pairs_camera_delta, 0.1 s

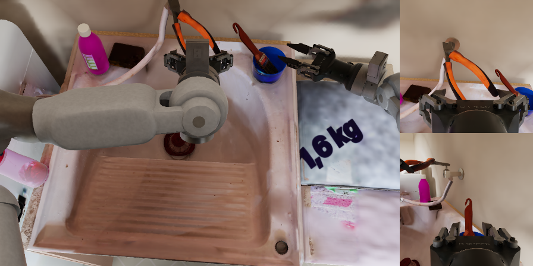R 225 -213 944, -80 -43 43, 57 -76 31, 43. L -2 -192 838, 1 -51 86, 100 1 0, 102. Camera 910, 0 -40 -92

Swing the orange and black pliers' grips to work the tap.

R: position x=+0 y=+0 z=+0 rotation rx=+0.0 ry=-0.1 rz=+0.0 grip=+1 | L: position x=-40 y=+12 z=-5 rotation rx=+0.0 ry=+2.1 rz=+4.9
